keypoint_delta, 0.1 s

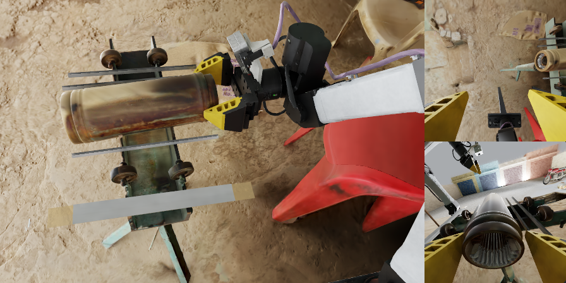R 32 414 326, -97 4 -23, -22 20 96, 94. L -349 263 159, -8 90 44, 98 0 19, 94. Camera 1272, 10 87 49, 99 -11 0

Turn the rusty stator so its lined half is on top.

R502505497503527498498473502
